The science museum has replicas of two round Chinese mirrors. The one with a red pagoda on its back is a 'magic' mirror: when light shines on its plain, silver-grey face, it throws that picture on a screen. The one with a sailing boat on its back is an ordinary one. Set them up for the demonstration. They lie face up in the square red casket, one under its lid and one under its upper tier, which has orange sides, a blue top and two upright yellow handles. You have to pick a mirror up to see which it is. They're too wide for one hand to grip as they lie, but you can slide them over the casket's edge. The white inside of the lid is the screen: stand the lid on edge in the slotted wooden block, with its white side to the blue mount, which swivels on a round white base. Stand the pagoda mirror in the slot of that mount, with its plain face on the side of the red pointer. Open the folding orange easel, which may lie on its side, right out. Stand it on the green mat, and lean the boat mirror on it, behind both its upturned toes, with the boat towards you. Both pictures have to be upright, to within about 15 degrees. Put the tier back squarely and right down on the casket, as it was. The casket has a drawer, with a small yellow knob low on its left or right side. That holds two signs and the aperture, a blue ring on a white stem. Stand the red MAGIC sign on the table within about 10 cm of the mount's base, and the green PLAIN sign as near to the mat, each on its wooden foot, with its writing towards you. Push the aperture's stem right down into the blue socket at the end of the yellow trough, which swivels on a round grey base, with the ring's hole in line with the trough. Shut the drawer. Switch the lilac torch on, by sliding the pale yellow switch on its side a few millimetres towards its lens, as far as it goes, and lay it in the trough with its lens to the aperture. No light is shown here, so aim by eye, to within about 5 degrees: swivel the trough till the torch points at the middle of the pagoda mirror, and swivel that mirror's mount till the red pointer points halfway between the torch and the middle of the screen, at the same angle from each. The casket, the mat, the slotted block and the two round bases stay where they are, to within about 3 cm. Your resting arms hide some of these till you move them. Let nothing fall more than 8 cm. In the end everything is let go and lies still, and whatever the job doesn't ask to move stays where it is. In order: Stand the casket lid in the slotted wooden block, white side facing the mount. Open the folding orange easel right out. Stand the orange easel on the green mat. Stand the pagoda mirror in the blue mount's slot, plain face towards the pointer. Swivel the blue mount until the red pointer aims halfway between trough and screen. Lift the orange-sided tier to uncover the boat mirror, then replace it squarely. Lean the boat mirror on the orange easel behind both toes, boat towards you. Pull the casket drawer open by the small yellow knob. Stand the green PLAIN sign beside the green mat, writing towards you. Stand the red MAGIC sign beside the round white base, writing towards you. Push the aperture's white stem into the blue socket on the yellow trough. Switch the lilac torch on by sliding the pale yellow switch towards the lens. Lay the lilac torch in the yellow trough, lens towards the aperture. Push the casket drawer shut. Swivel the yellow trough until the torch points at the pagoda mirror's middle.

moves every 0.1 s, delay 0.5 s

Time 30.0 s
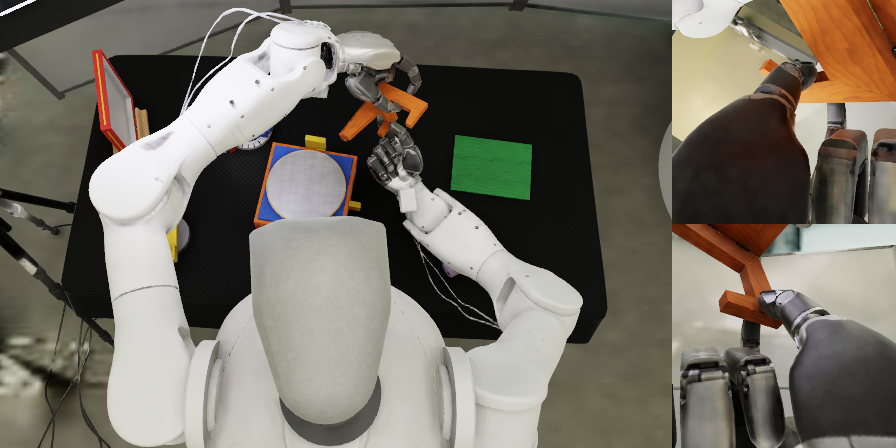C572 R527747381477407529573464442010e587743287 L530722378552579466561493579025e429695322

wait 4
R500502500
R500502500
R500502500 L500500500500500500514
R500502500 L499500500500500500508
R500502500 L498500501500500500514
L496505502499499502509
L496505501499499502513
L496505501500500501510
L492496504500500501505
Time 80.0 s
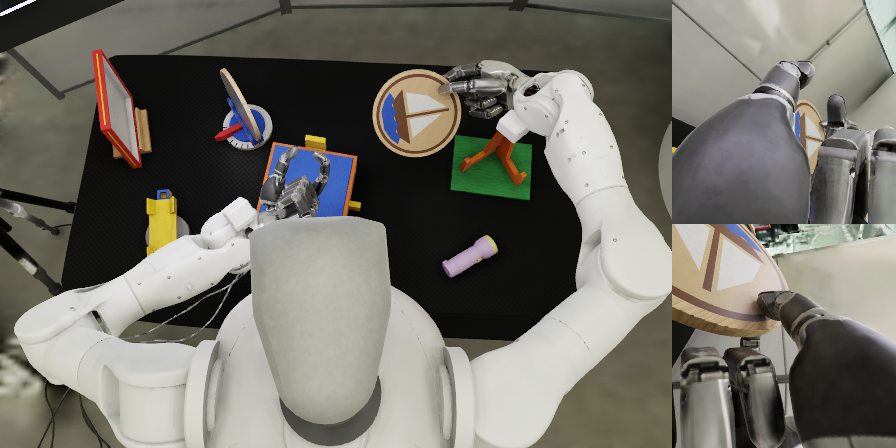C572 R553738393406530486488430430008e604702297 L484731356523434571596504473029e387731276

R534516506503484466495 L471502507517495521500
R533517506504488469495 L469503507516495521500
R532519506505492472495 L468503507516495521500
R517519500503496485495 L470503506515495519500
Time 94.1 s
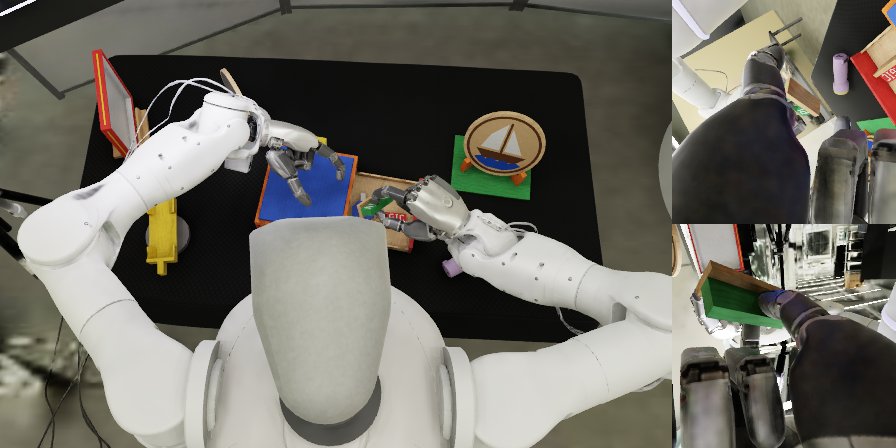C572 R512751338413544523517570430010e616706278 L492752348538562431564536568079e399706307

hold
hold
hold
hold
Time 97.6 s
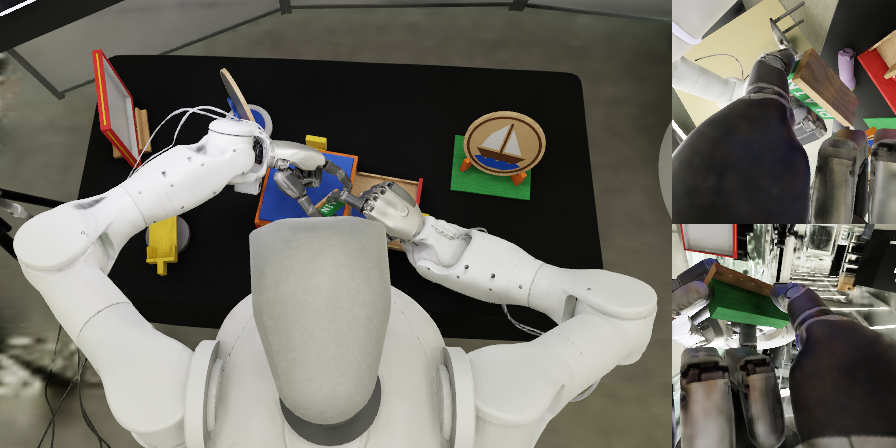C572 R501754339412538528515579441030e610722280 L497757341545560434564530571064e397709304

R533486520476512507500 L533495533524487489490
R543484524471516509500 L533495534524487489490
R547487524470518511500 L533495534524487489490
R548489523471519512500 L533495534524487489490
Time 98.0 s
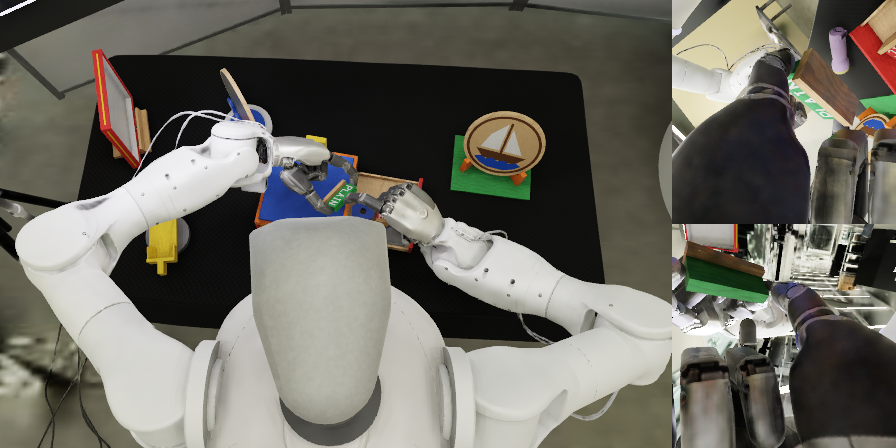C572 R509750338412538528512576436031e615718272 L503756349555566450558513581064e398711305

R547493524473519514500 L535494533524487489490
R546495525474520516500 L536494532524487490490
R539498527474519517500 L537492529523487490490
R534500530475519518500 L538491526522488490490
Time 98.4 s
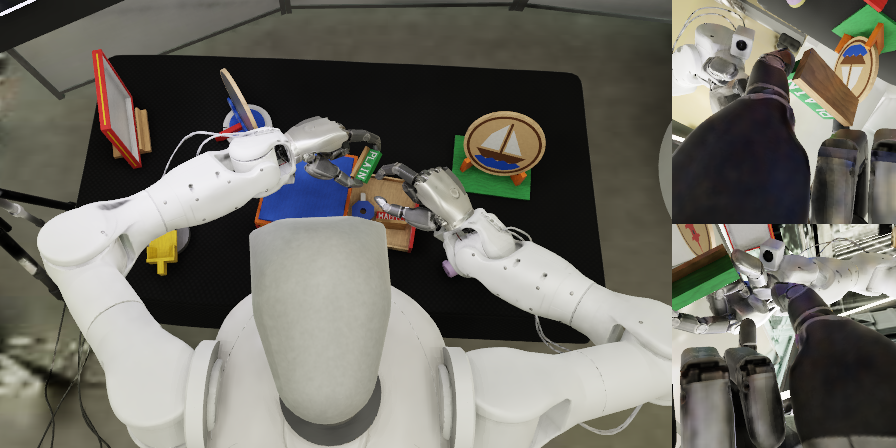C572 R526744348413539531487542410031e620710264 L517754364573568490539472588064e405717308

R525502536476519521500 L532493519517491492490
R517503540477518522500 L526493512512494494490
R507503534483513518500 L513496506506497497490
R501502527489509514500 L504499500
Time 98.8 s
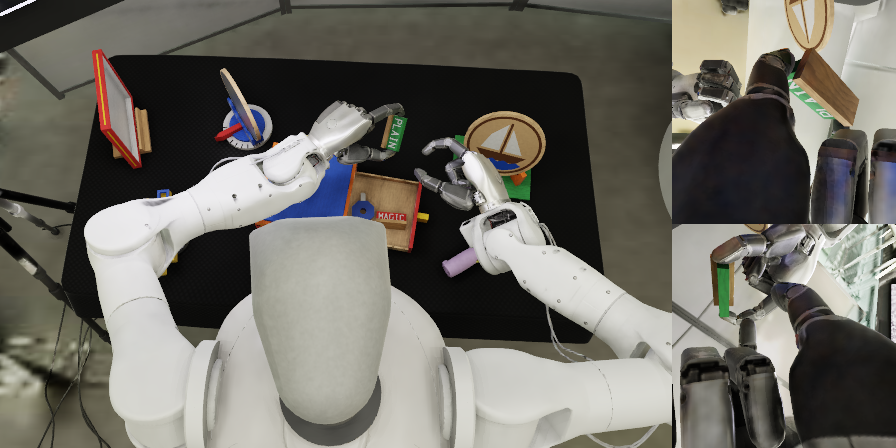C572 R545742360415534541455496411031e622704259 L531751380580553529514436576064e420724312

R499501514494505507500 Le500507496
R499500503 Le500507496
hold
hold
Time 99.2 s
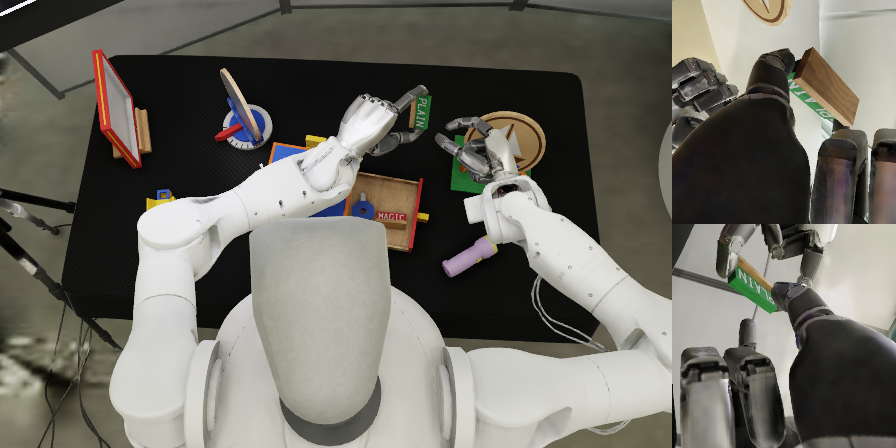C572 R553743375419525552442453433031e621706264 L542748386580539546502422563064e434729314

hold
hold
hold
hold
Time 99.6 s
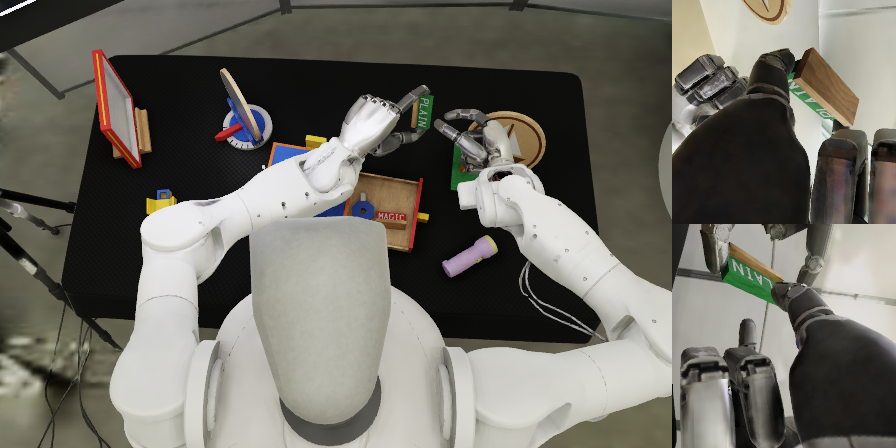C572 R552743379419523555443446438031e619709268 L542749386580539546502422563064e434730313

hold
R491504510500499501500
R481507519500498501500
R481506515
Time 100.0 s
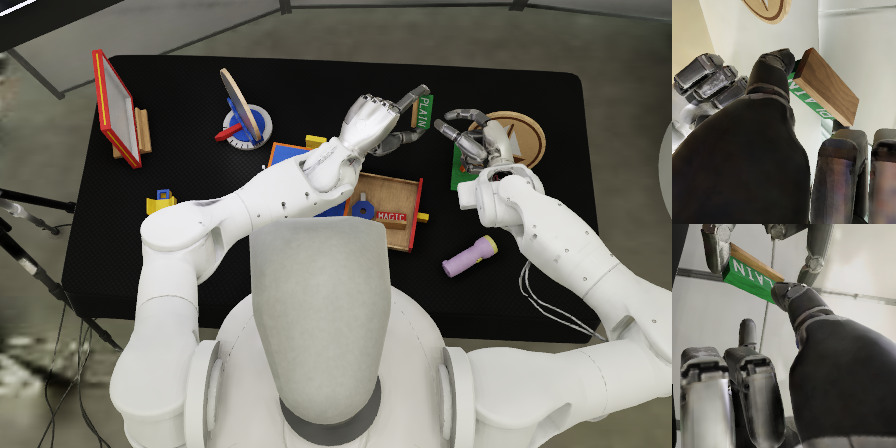C572 R552743379420523555443446438031e619709268 L541748386580539546501422563064e434730313

R486504510
R493501508500499500483
R497497507500499500483
R499498503500500500479
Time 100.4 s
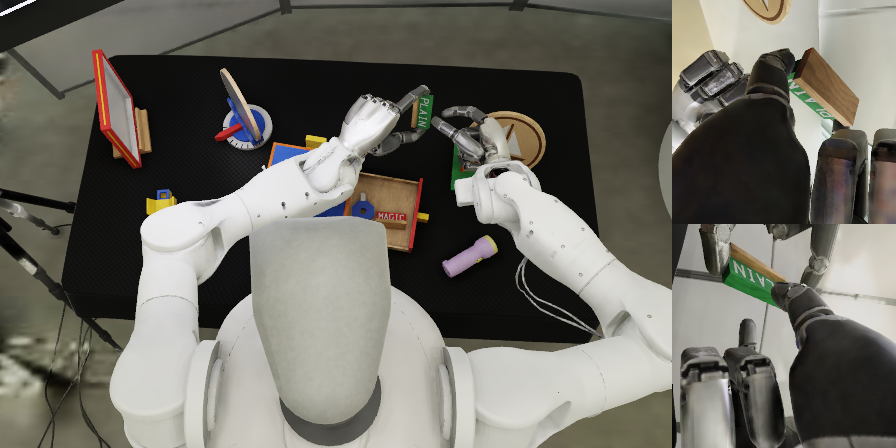C572 R549745383419522554444446438031e618711271 L542748386580539546501422563064e435730313

R501499501500500500486
R502500501500500500492
R501500500500501500492
R501500500500501500492
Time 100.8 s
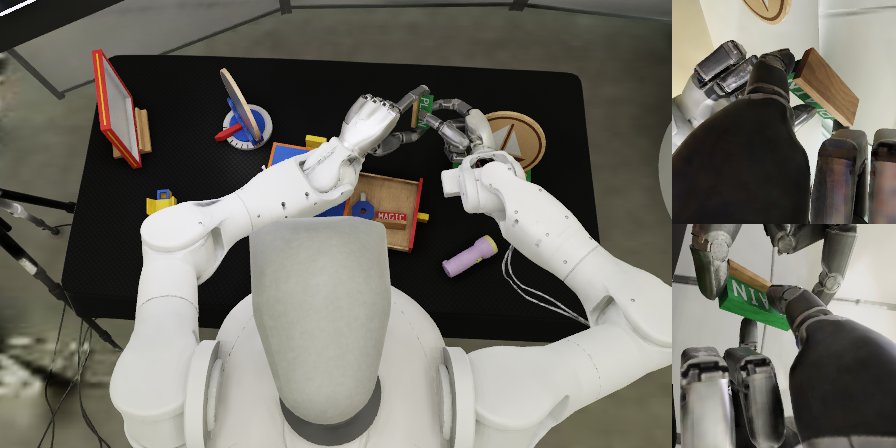C572 R545745387418522553445446437015e615713276 L541748386580539546501422563064e435730313

hold
hold
hold
hold
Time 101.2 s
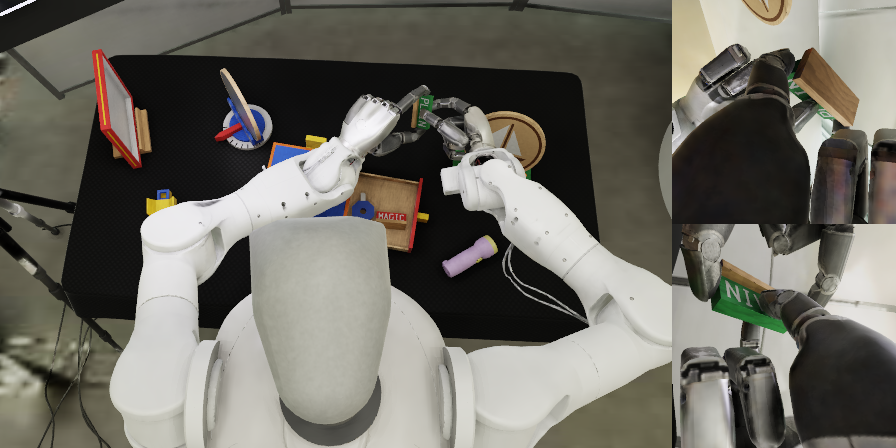C572 R544745387418522553445446437011e615713277 L542748386580539546501422563064e435730313

L500500500500500500514
L500500500500500500508
L499501500500500500512
L499502501500500500507
L498503501500500500510e501510494
L499502500500500500508e500511493
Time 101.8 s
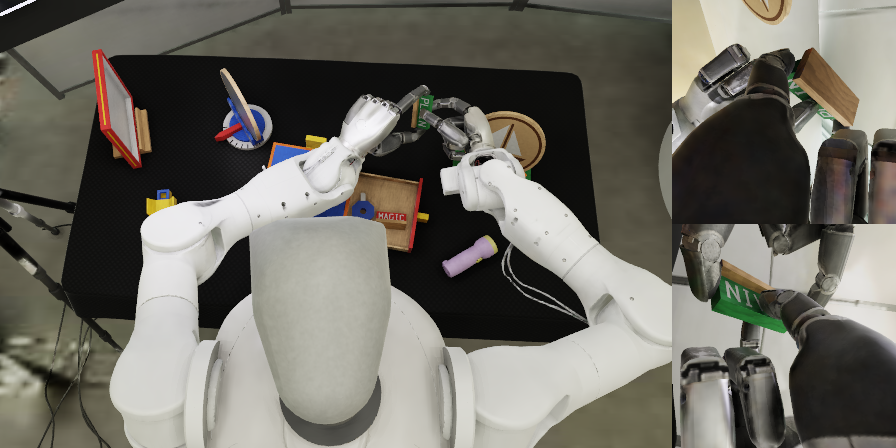C572 R544745387418522552445446437011e615713277 L542748386580539546501422563064e435730313

L491499495
L483493491
R506507495500496494492 L480493491
R513514491500492488492 L481493491
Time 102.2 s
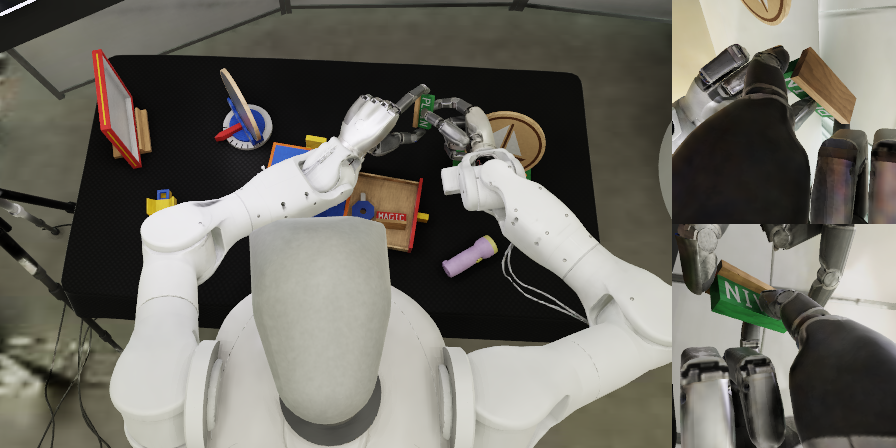C572 R545745387418522553444446437011e615713277 L541748386580538546501422562075e433731313

R520519487499489483492 L478498493492502498500
R523523484499486480492 L476502494483504496500e475503488
R526526482500485478492 L467504491474506494489e467502484
R527528481500484477492 L459505487468507492489
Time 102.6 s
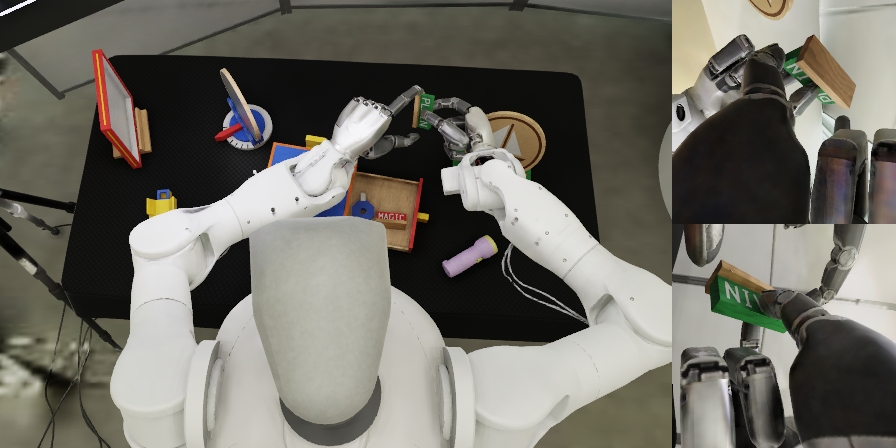C572 R545746386417525551445448435011e615712276 L536746383580538546501422563079e427733310

R527528481500484476492 L456505487466507492488
R527527480500484476492 L457505486466507492493
R527527480500484477492 L458505486466507492490
R527528481500484477492 L458505487466507492492
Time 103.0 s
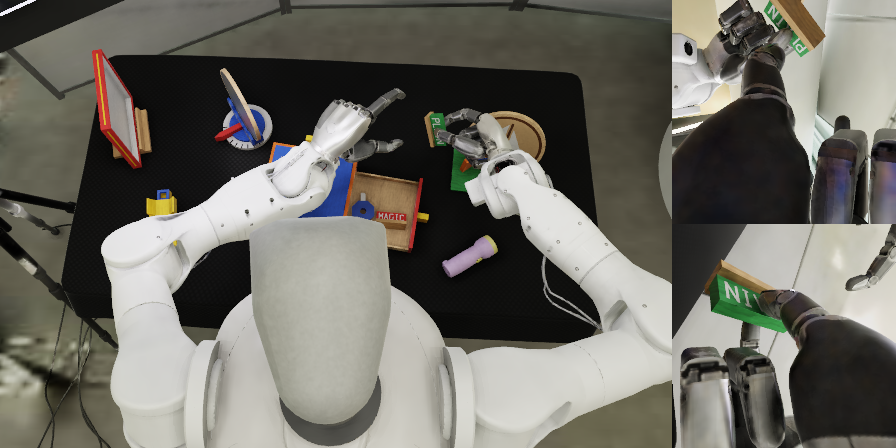C572 R555756379420549534446464424011e618708272 L525746378585542531501440580075e415732305

R527528481500484476492 L459506488466507492490
R527528480500484476492 L460507488466507492493
R525528481500485478492 L460507489466506492490
R523528483500486479492 L461508490465506493493
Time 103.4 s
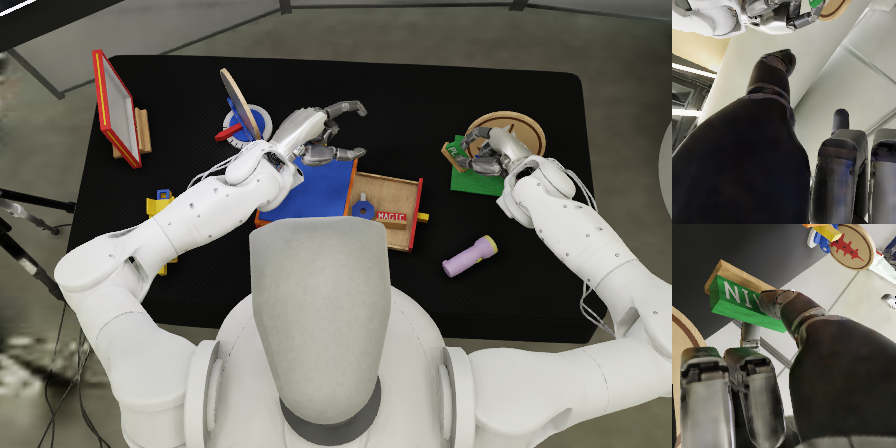C572 R566769370437576516458483411010e620706268 L507748372593537499506488599057e401729297

R518526486500488483492 L462509492465506493495
R515525488499491487492 L462509494466505492500
R508521494499495493492 L462510495466505492500
R501516499 L463512497466505492500e500493505
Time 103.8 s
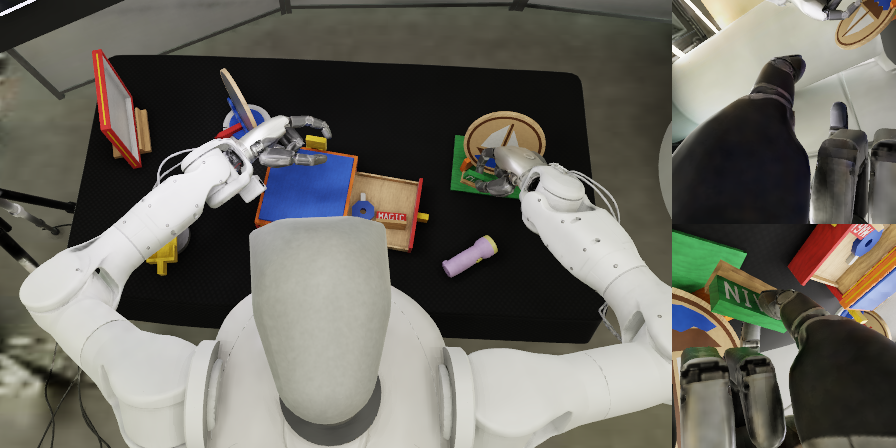C572 R578781362466594504477496403010e620705266 L490750366595516474518538591040e392725290

R499508500 L472509499473504493500e502493508
R500502500 L480506501481503495500
L491503500491502498500
hold
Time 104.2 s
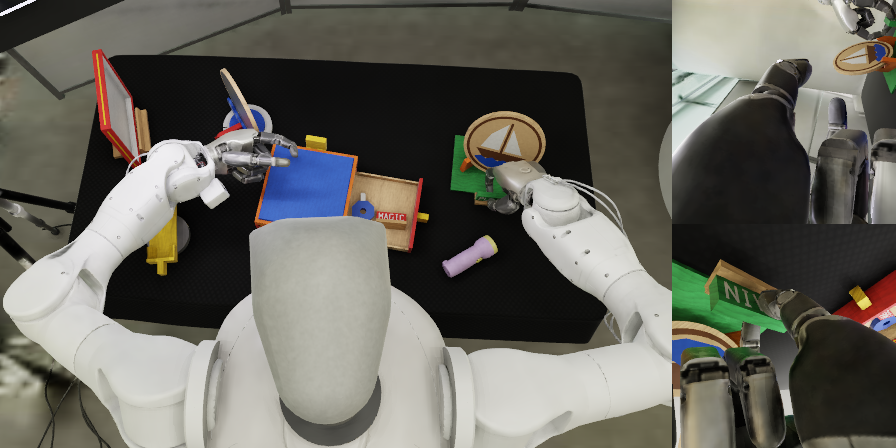C572 R585792358484599501490499401010e620705266 L473754362593486466532576557034e389723288

hold
hold
hold
R499507500501502500492
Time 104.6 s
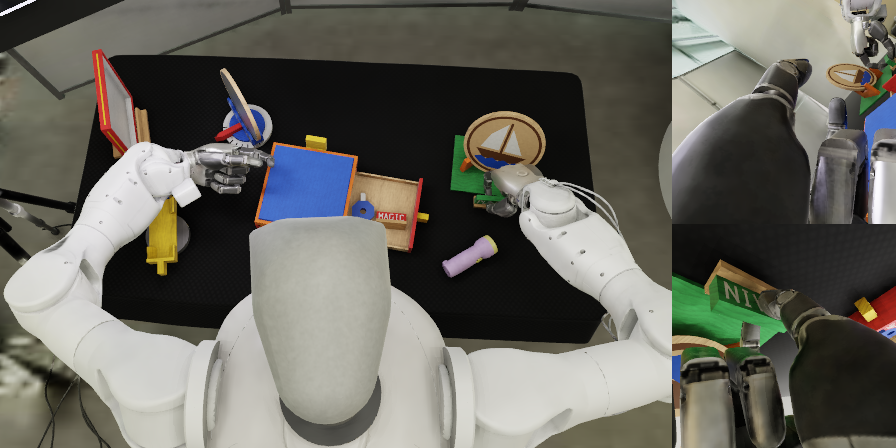C572 R584794358484599500490499401010e620707267 L464757362590469469541586531034e390721290

R498513500501503500492
R499512499
R500509500
R500505500
hold
R500501498
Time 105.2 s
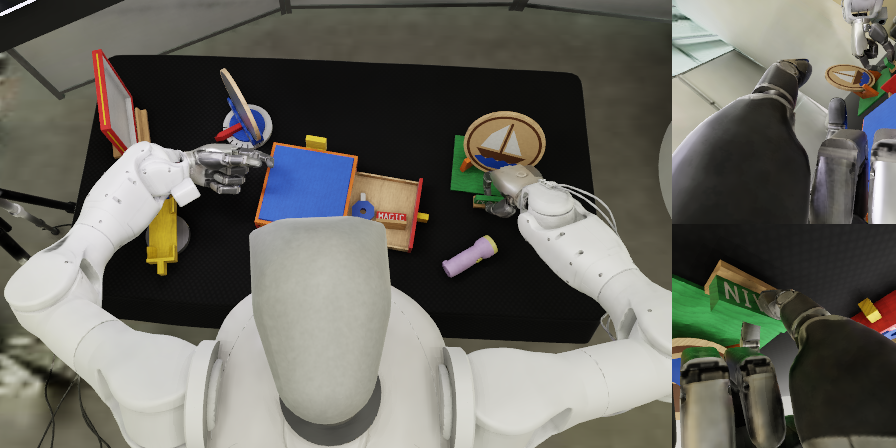C572 R584797358485599502488500401010e620707268 L464757362590469468541586531034e390721290

R500501498
R500501499
hold
hold
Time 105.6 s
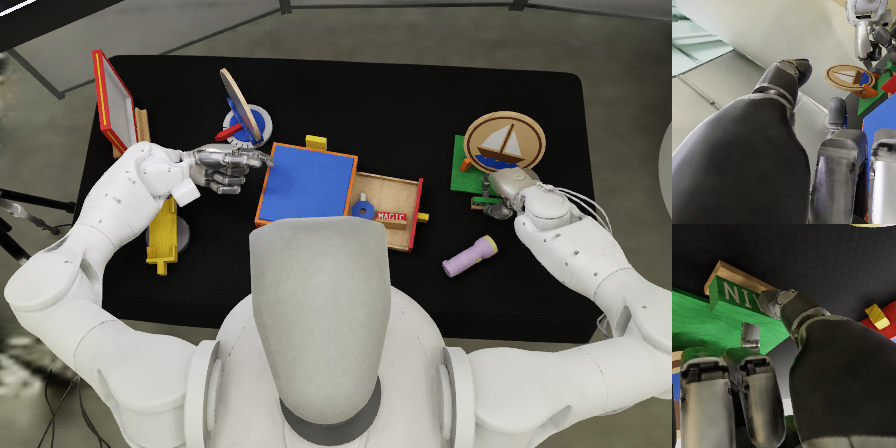C572 R584798358484599502488500401010e619708269 L464757362590469468541586531034e389721290

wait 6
R500501499500500500514 L499501502504497503500
R501501498500500500508 L499502505509495506500
R502500498500500500512 L498502506510494507500
R503498500500500500509 L498502505509494506500
R503498500500500500513 L498501503504497503500
R503498500500500500510
R504488499500500500505
R504478500 Le499495502
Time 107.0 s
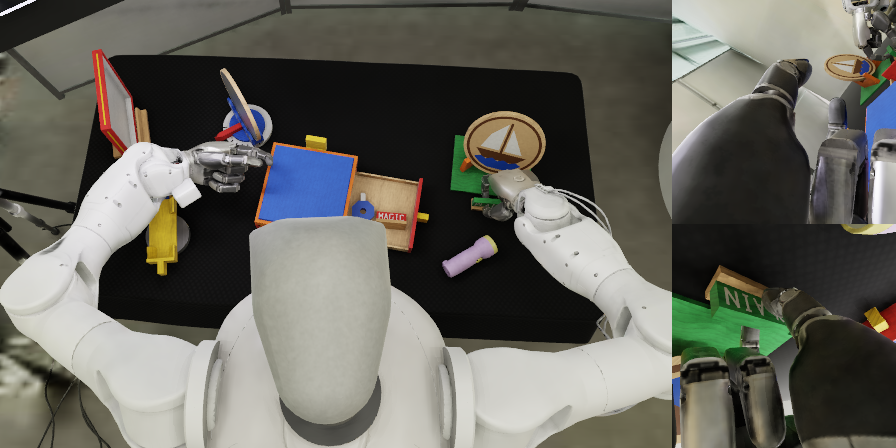C572 R584799357484599502487500401018e619708268 L464757364593479471532585542034e388720288

R504476501 Le499495502
R504477500
R489484498501499502505
R473491497501498503505
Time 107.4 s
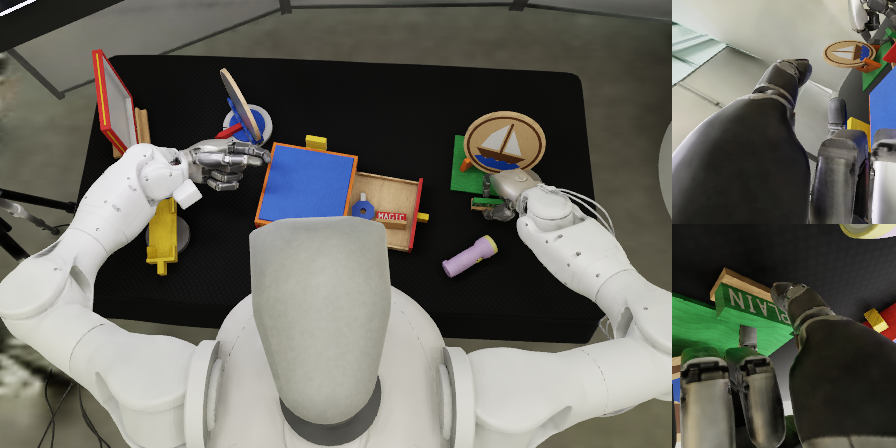C572 R586797357485599501488499401030e620707267 L464758364595483472529584546034e387719287

R458488495501497504509
R448482493501497505508
R445484491501498505512
R445489489502499504509
